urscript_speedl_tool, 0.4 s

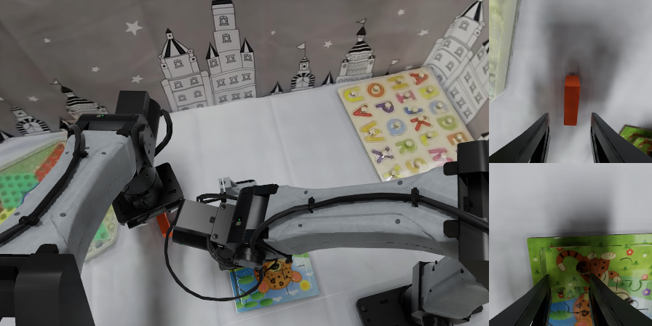R 4 657 165, -3 98 20, 98 -1 20, 38. L -151 624 215, 0 100 -2, 90 1 44, 41. Camera 684, 0 90 44, 100 0 0

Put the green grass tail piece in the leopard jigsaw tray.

speedl(in_tool([-0.006, -0.012, 0.007, 0.00, 0.00, 0.00]), a=5) # right
rq_move(187) # right
speedl(in_tool([0.000, 0.000, 0.000, 0.00, 0.00, 0.00]), a=5) # left
rq_move(151) # left
